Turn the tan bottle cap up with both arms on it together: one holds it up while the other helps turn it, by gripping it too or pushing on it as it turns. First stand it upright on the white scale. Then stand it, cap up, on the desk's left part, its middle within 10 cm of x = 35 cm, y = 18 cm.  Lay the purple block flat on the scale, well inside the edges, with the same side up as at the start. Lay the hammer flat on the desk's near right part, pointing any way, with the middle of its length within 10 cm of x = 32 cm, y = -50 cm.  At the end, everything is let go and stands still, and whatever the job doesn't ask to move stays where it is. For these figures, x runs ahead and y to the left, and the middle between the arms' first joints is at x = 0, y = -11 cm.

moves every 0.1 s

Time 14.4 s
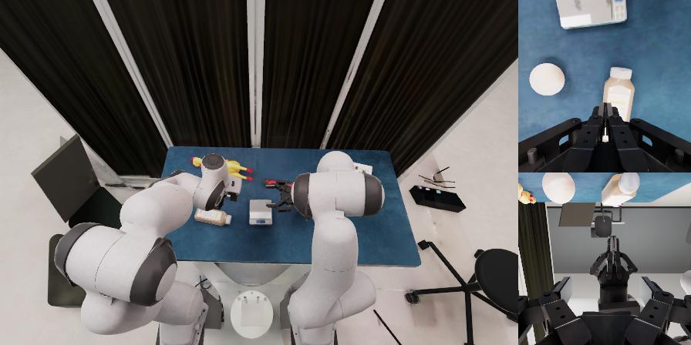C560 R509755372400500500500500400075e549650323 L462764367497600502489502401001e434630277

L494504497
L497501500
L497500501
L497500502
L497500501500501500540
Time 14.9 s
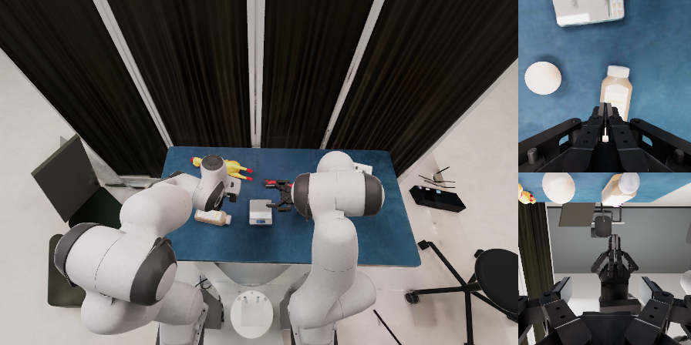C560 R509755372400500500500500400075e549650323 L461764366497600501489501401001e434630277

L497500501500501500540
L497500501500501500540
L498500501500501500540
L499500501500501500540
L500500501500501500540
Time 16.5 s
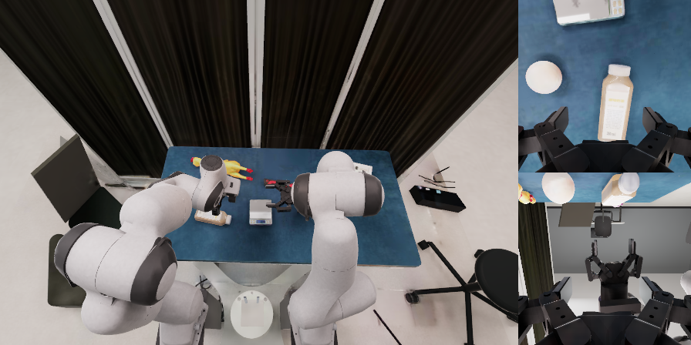C560 R509755372400500500500500400075e549650323 L461764367497600502488502401085e434630277

L491510498499501499500
L482520496499503499500
L476528495499505498500
L474537496498506498500
L474544497497507498500
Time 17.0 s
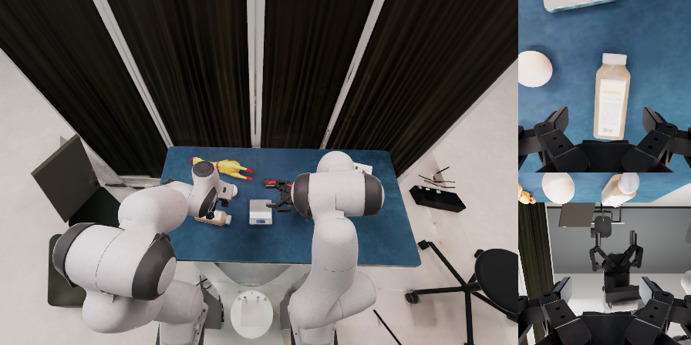C560 R509755372400500500500500400075e549650323 L454770365498600503485503401085e434630280

L480549499497506498500
L485550501497506498500
L491541502497504498500
L495537503497503499500
L497532505498502499500
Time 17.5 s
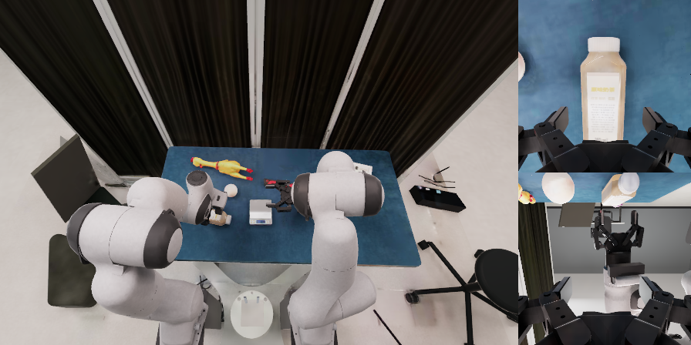C560 R509755372400500500500500400075e549650323 L449784363500600502480502402085e434633292

L498528506
L497524507
L497522507
L497520508
L497519508
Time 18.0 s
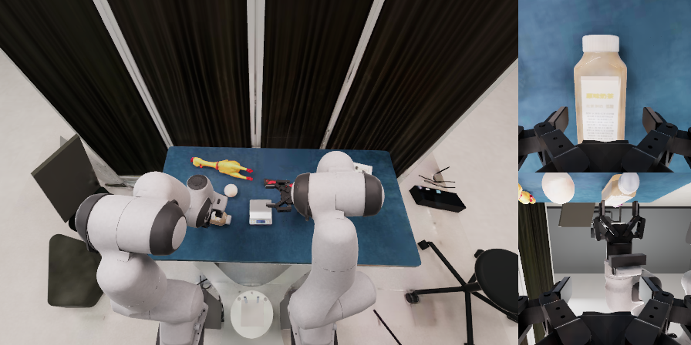C560 R509755372400500500500500400075e549650323 L449789362501600502479502402085e435635298

L498519508
L498517508
L498517509
L498517509
L498515509
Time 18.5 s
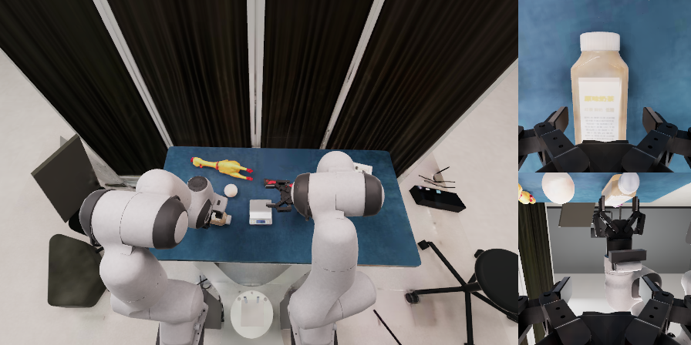C560 R509755372400500500500500400075e549650323 L449792362501600502479502402085e435636301

L499514508
L499512508
L499510508
L499510508
L499509508
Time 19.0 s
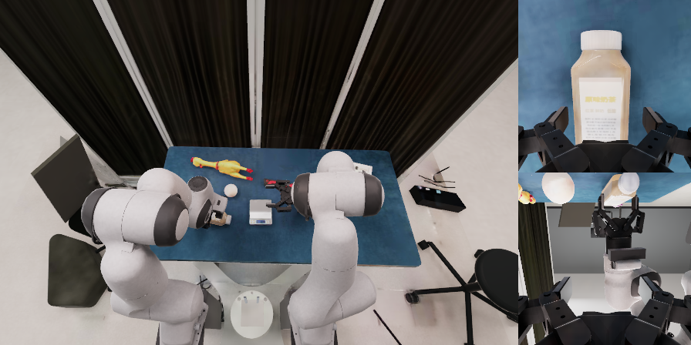C560 R509755372400500500500500400075e549650323 L448793363501600502479502402085e435637303

L499509507
L500508504
L501505502
L501502500
L501498499
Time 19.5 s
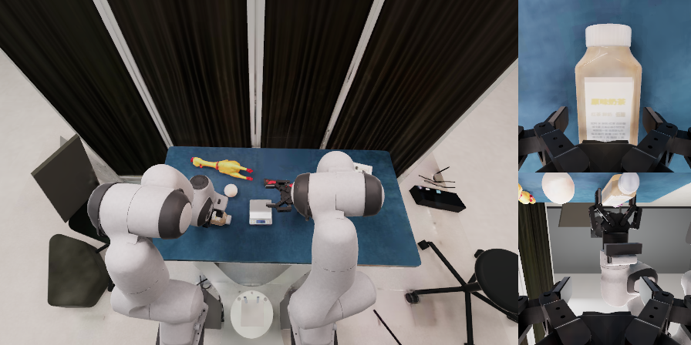C560 R509755372400500500500500400075e549650323 L448796365501600500479500402085e436639307

L500496499
L499496499
L499496499
L499496499
L500496499
L500496499
L500496499
L500497498
L500498497
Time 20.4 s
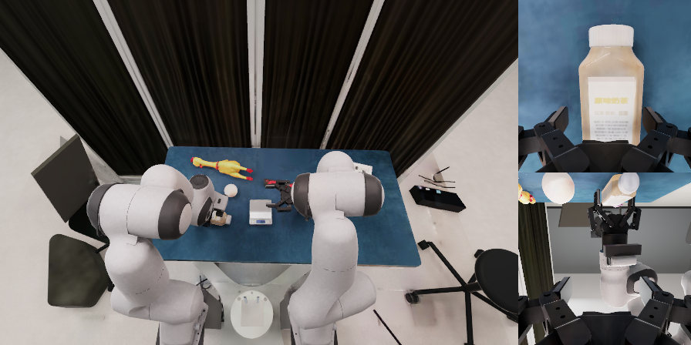C560 R509755372400500500500500400075e549650323 L449795365501600501478501402085e436639307

L499499496
L499500496
L500500497
hold
hold
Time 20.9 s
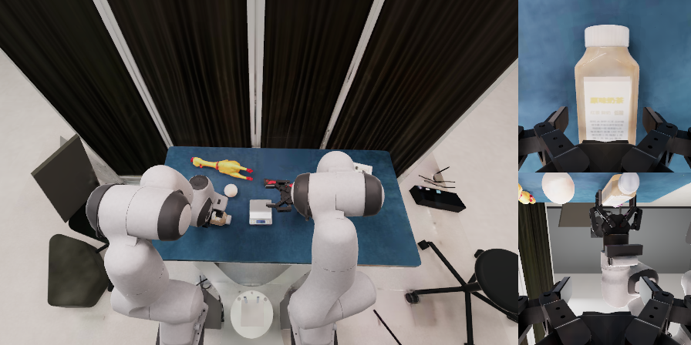C560 R509755372400500500500500400075e549650323 L448795364501600501478501402085e435638306

hold
hold
L500500500499499500460
L500500500499499500460
L500500500500499500460
L500500501500499500460
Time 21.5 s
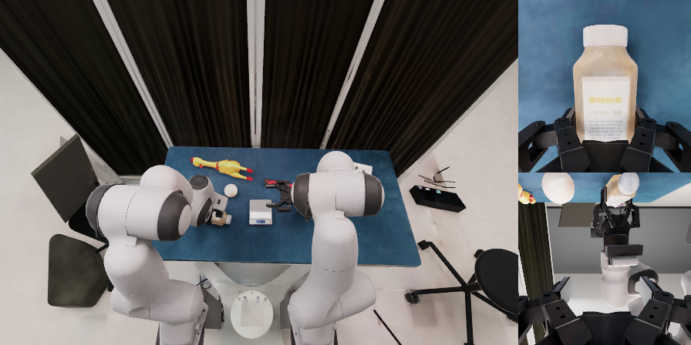C560 R509755372400500500500500400075e549650323 L448795364500600500478500402056e435638306

L501500501500499500460
L501501501500499500460
L501501501500499500460
L501500502
L501500502
L501500501
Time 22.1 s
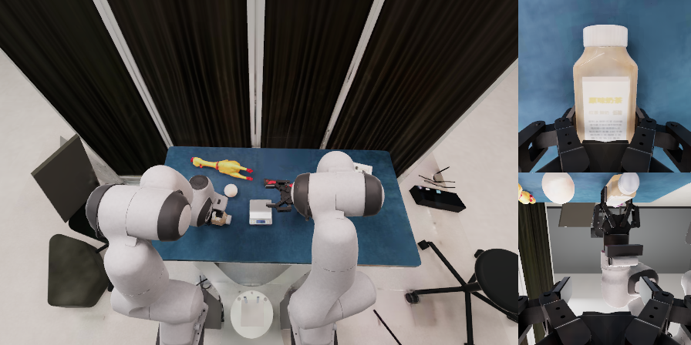C560 R509755372400500500500500400075e549650323 L448795364500600500479500402055e435638306

L501500502
L501495501
L501490501
L501481501
L501472502
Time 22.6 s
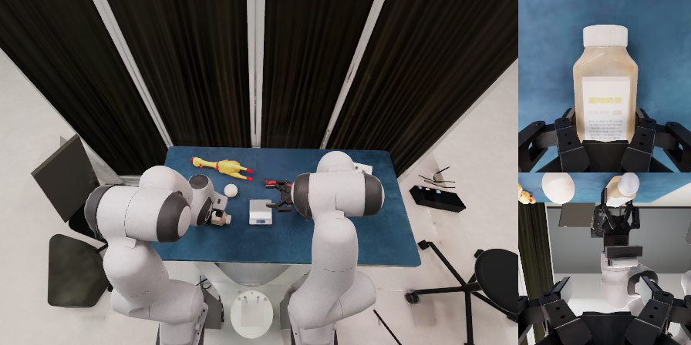C560 R509755372400500500500500400075e549650323 L448794364500600499479499402055e435638304

L501472502
L501474501
L501482500
L500490498
L500496496
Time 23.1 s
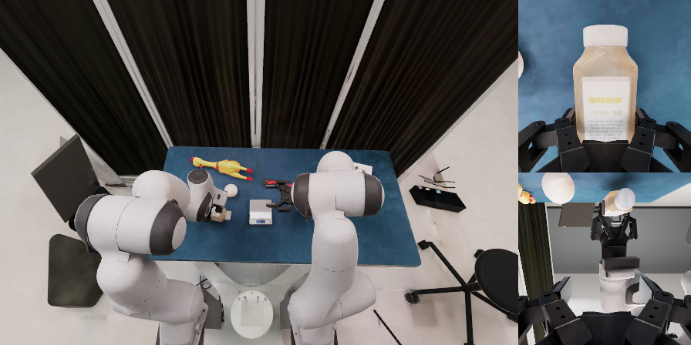C560 R509755372400500500500500400075e549650323 L448787366500600500480500402055e435635298

L500498495
L500499495
L500498496
L499498497
L499497498
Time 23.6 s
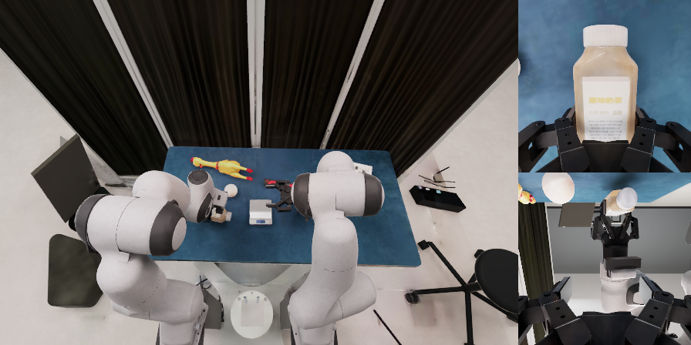C560 R509755372400500500500500400075e549650323 L449787364500600500480500402055e435635297

L498497499
L498498500
L498499501
hold
hold
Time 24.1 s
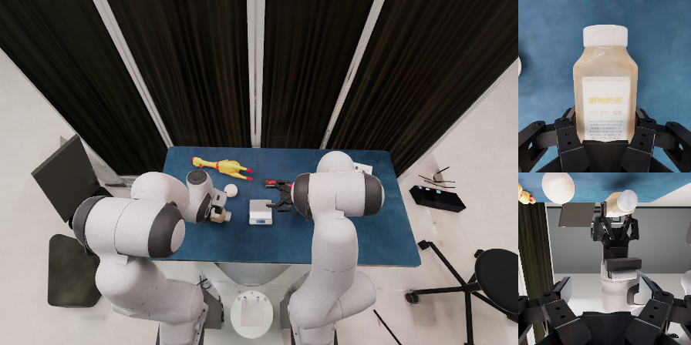C560 R509755372400500500500500400075e549650323 L448786364500600500479500402055e434634296

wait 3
L505496502
L510490503500498500490
L519480506500496500490
L527470509500494500490
L533463512500492500490
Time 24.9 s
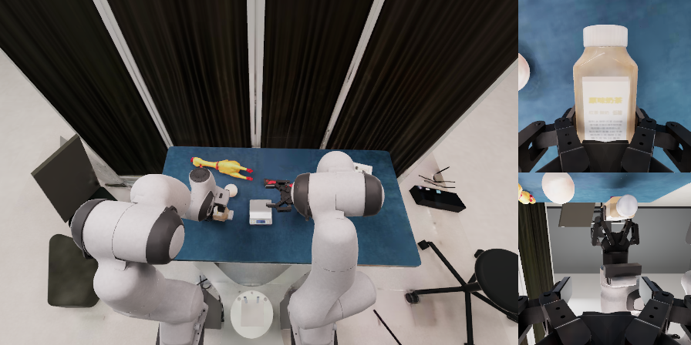C560 R509755372400500500500500400075e549650323 L452782365501600500481500402055e435633293

L536460513500491500490
L537460513500491500490
L536461513500491500490
L536463512500491500490
L536464512500491500490
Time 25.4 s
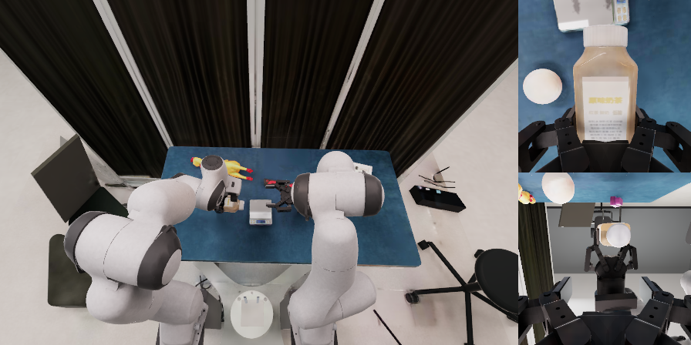C560 R509755372400500500500500400075e549650323 L465768369501600500490500401055e436631283

L534466512500491500490
L532468511500491500490
L525475510500493500490
L520481508499494500490
L513489505499495500490
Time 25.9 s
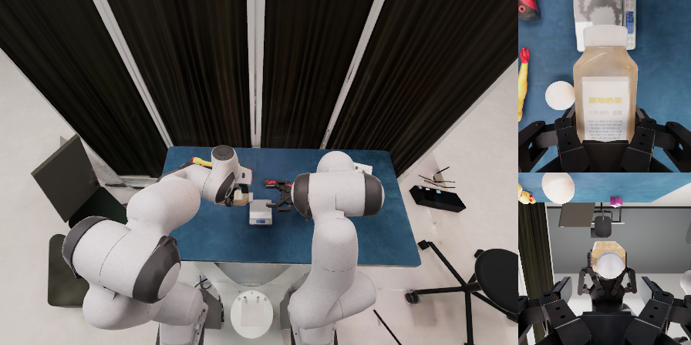C560 R509755372400500500500500400075e549650323 L474758371501600501496501400055e436630280

L508495504499496500490
L506498503499497500490
L505499502499497500490
L505499503
L505499503
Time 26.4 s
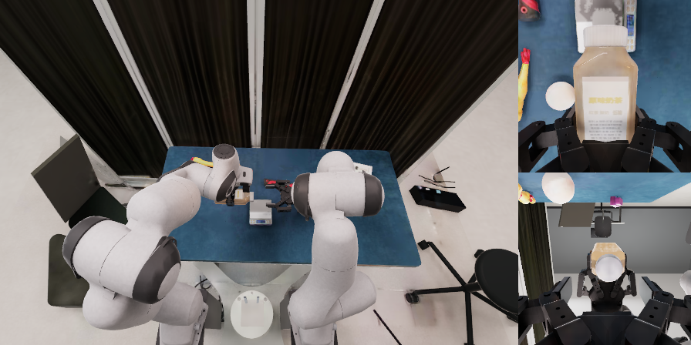C560 R509755372400500500500500400075e549650323 L474757371501600500497500400055e436630279

L505499503
L503500503
L501501503
L500502503
L499503502
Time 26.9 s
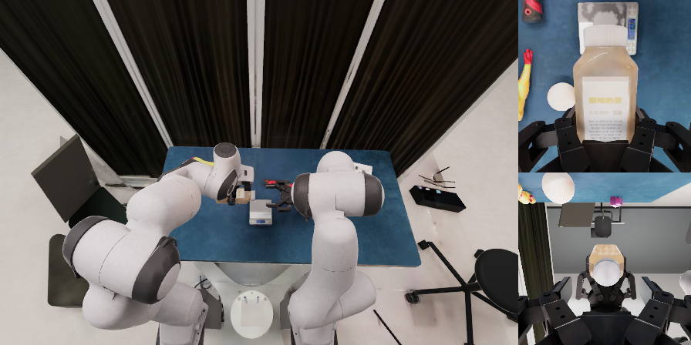C560 R509755372400500500500500400075e549650323 L475756372501600500500500400055e436630280

L500503502
L500503501
L500502501
hold
hold
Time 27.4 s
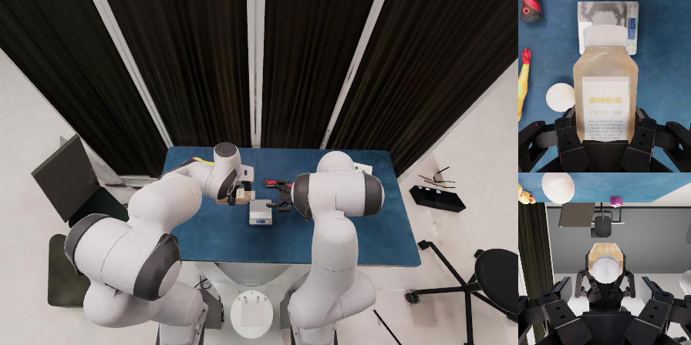C560 R509755372400500500500500400075e548650323 L476757372501600499500499400055e436631281

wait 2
R494500500
R488501499
R478501499
R469502500
R467502501
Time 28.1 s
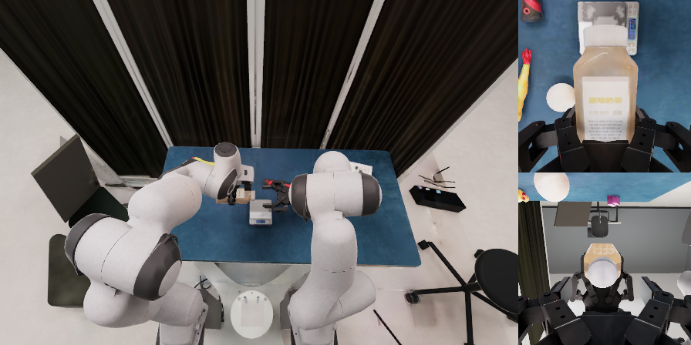C560 R504755371400500497503501400075e547650322 L476757372501600499500499400055e436631281

R468503502
R476502502499503500500
R483501503498504500500
R491501504498505500500
R495501504498505500500
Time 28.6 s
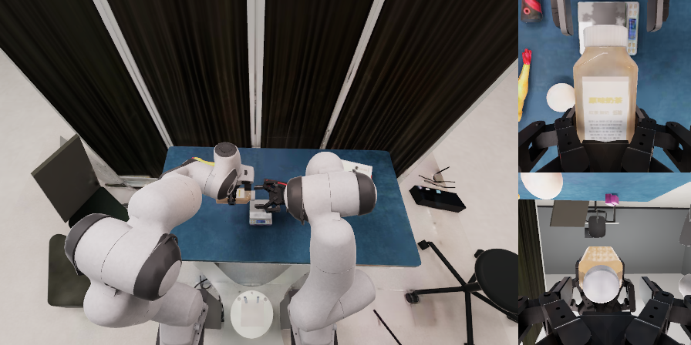C560 R497755371400500496504501400075e544650321 L476757372501600499500499400055e436631281

R497501504498505500500
R497500504498505500500
R497500505499505500460
R497500505499504500460
R497500503499503500460
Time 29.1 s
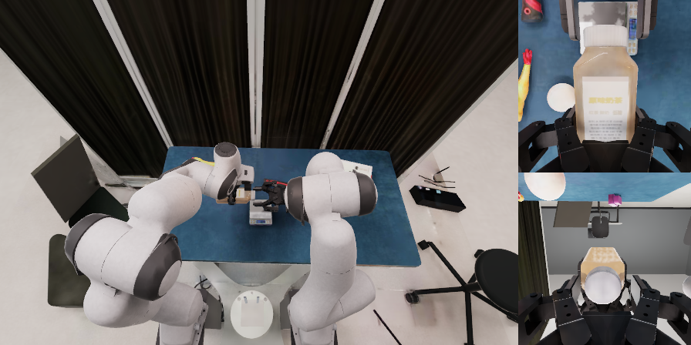C560 R497756371400501498502500400057e544649321 L476757372501600499500499400055e436631281

R498500502499502500460
R499499500499501500460
R499499500499500501462
R499499500500500501462
R499499500500500501462
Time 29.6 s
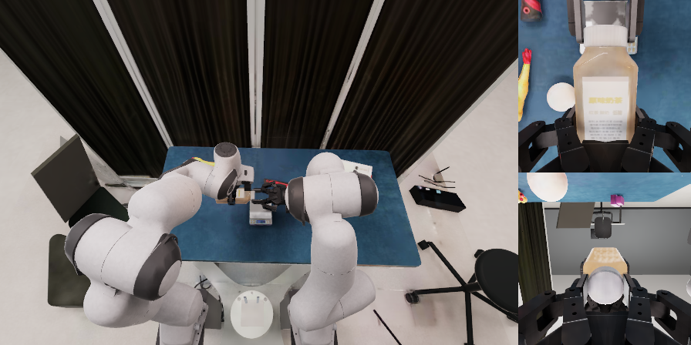C560 R496756372400501500500500400038e545649320 L475757372501600499499499400055e436631281

hold
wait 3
R499497500500500498490 L501499500501500497490
R500495500500500495490 L501499500501500494490
R499490499500500488490 L502500499501500487490
R499486498500500481490 L503500498500499481490
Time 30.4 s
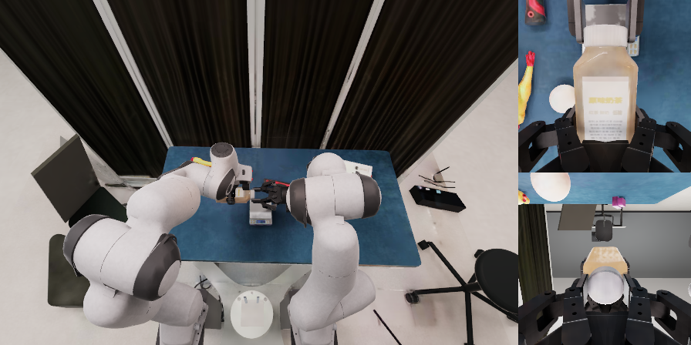C560 R496755373400503501499500400038e545647319 L475757373504600500499500400055e436631281

R498482497500499476490 L504499497500499476490
R499479496500499473490 L505497496500499474490
R499478495500499472490 L507495495500500474490
R499478495501499472490 L508496495501500473490
R499480495501499473490 L509496495500500473490
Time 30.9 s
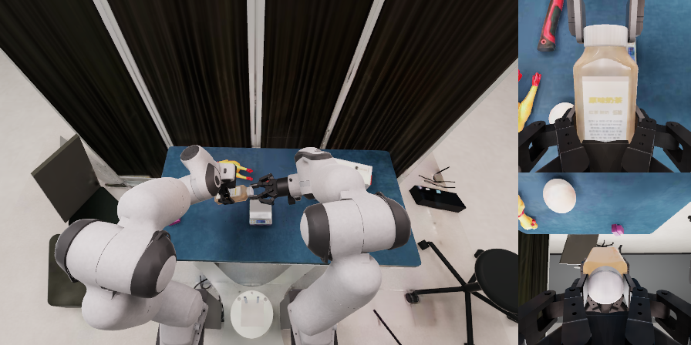C560 R494748373408538500500500400038e551634295 L475757373538593500499501400055e433630280

R497481495500499473490 L509497495500500473490
R495483496500499473490 L508498496500500473490
R495484498500499473490 L508498497500500473490
R494486499501500473490 L508500499500500473490
R493488501501500473490 L508501501500501472490
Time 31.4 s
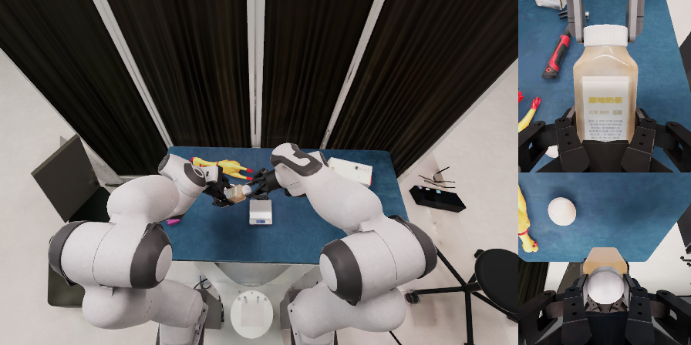C560 R490741371425566499501499400038e556630278 L475755371566575500500500400055e431631282

R492490502501501473490 L508502503501501472490
R490491504502500473490 L508502505501501471490
R489492507502500473490 L507501508501501471490
R488492510502500473490 L506500511502500471490
R487493512502499472490 L506500512502500471490
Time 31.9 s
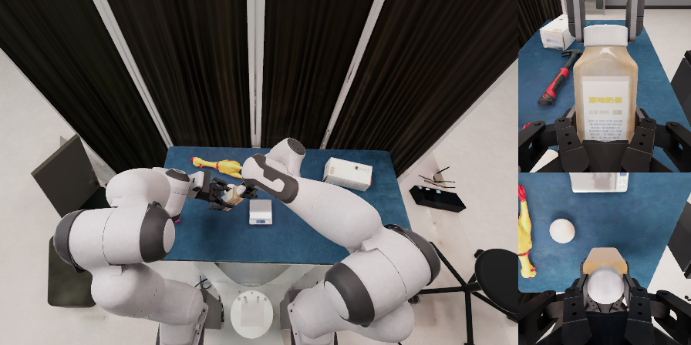C560 R486737369449586499499498400038e557630272 L476755369585552499499499400055e430632291

R486494512502499472490 L506500513502500471490
R486497513502499474490 L506501514502500472490
R487500514501498476490 L505502514501499474490
R489502515500498480490 L504503515500498478490
R491504516499498482490 L504504515500498481490
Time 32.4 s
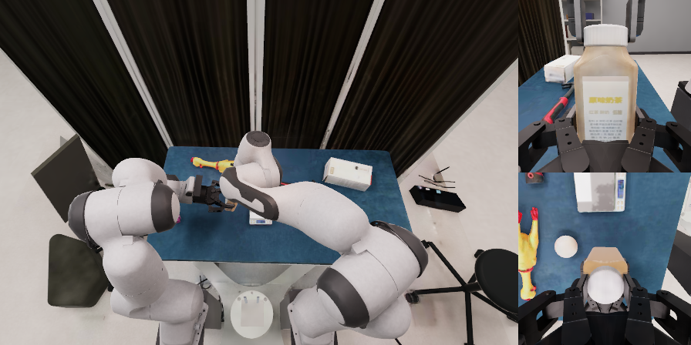C560 R480734368477597501498501400038e553630272 L477754368597524498498501400055e428638306

R492503516499498484490 L503503516500498483490
R492502516499498484490 L503501515500497483490
R493502515500498486490 L503501515500497485490
R493503515500498487490 L503501514501497486490
R493503514500498488490 L502501514501497486490
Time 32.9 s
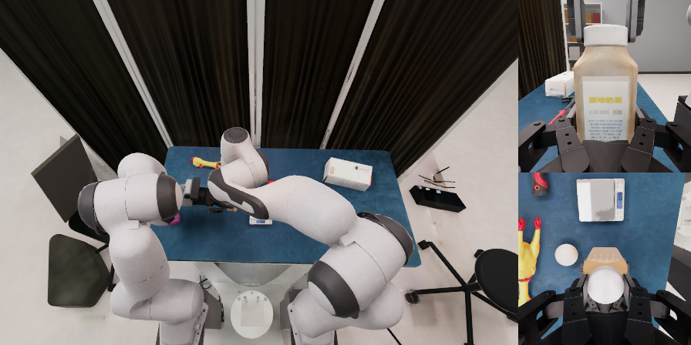C560 R477734368493600500498500400038e548630277 L477754368600508497497500400055e427644315

R496503514500498490490 L503501514501497489490
R497503514500498493490 L503501514500497491490
R499503514500498495490 L503501514500497494490
R500502514500498496490 L503500514500497495490
R500502513500498496490 L503500513501497495490
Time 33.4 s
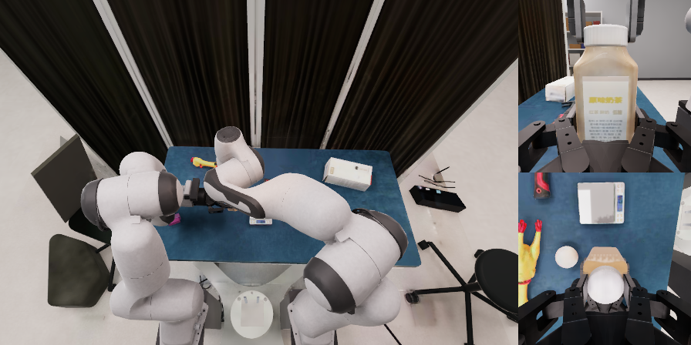C560 R476734369497600500498500400038e546631279 L477755369600504497497500400055e427646318

R500502513500498496490 L503500513501497495490
R500502511500499496490 L502501511500498495490
R500503508 L501502508500499496490
R500503505 L500501505
R500502502
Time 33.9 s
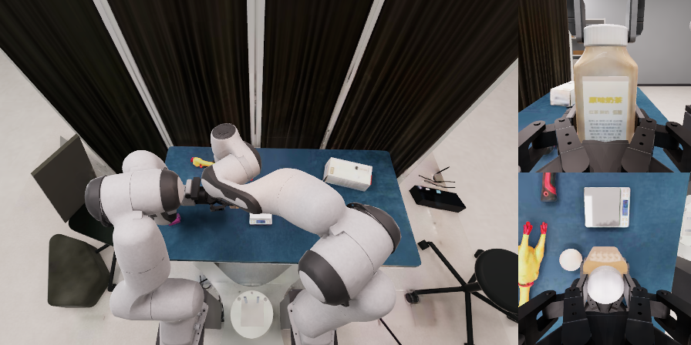C560 R476735372501600500500500400038e544631282 L478755372600500499499500400055e426648321

L500498500
R501498498 L500496498
R501498498 L500496498
R501498498 L500496498
R501498498 L500496498
R501498498 L500496498
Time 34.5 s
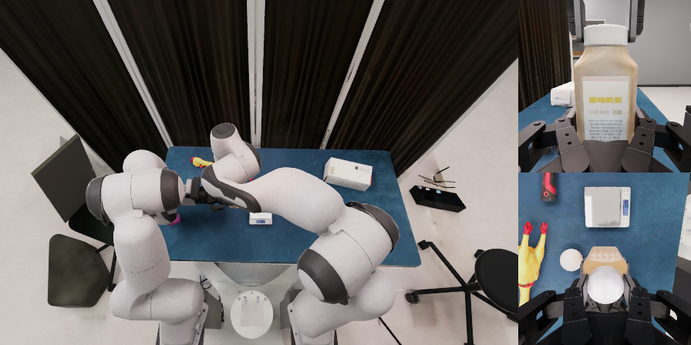C560 R476735372501600500500500400038e544631283 L477756373600499499499500400055e426649322

R501498498 L500496498
R502498498 L500497498
R502499498 L500497497
R502499498 L500498497
R502500498 L500499497
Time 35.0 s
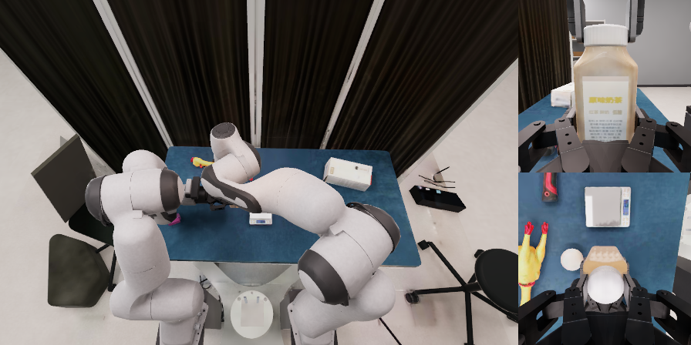C560 R476734372501600500500500400038e544631282 L478755373600499499499501400055e426649322

R502501498 L500499497
R502502498 L500500497
R501502499 L500500498
R501502499
R501502500
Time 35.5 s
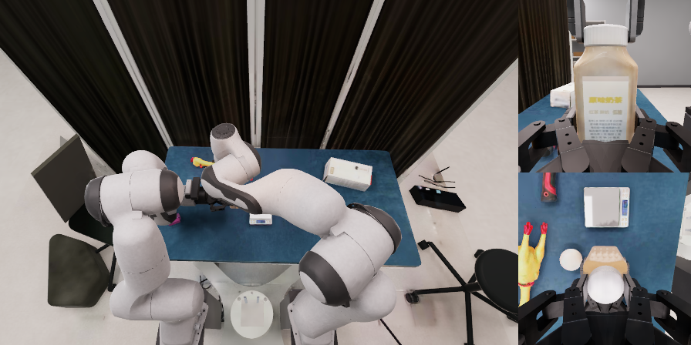C560 R476734372501600500500500400038e545631282 L478755372600499500500501400055e426648321

R501502501
R501502501
R501502501 L500500501500500501530
R501502501 L500500500500500501530
R501502501 L500500500500500501530
L500501500500500501523
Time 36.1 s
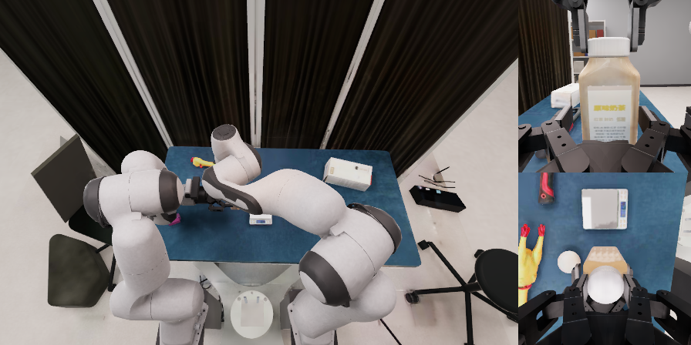C560 R477736371502600499500499400038e545631282 L478753372600499500500502400080e426647320

R497497503 L500505499499500501510
R496494504 L499508499
R496494504 L499509500
R497495503 L499508501
R497495502 L499507501
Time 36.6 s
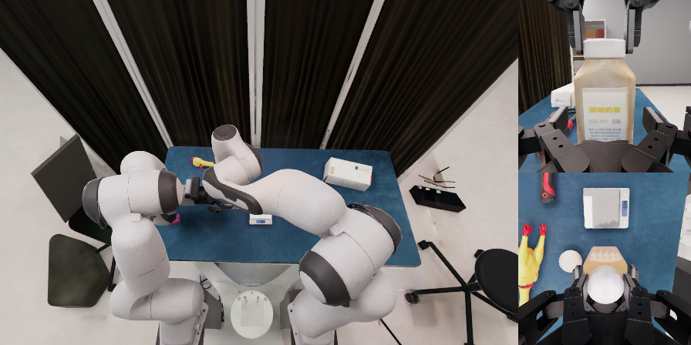C560 R477735372501600500500500400038e545631282 L478753372600499500500502400085e426647320

R498497501 L500506501
L500505501
L500504502
L492502502
L484500502
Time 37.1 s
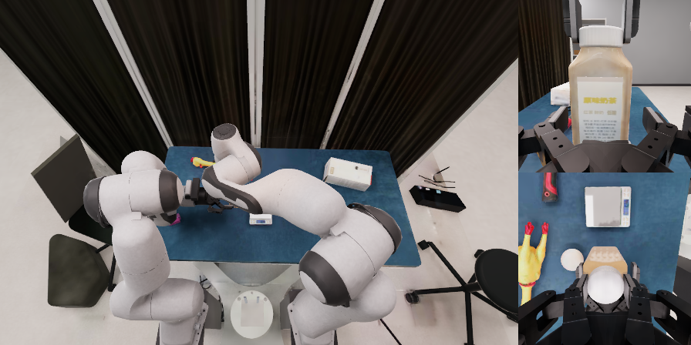C560 R476734372500600501500501400038e545631282 L477755371600500500500500400085e426648321

L470499502
L458499500
L450498497500501501500
L447499495500501502500
R507503501 L448500492500500508500
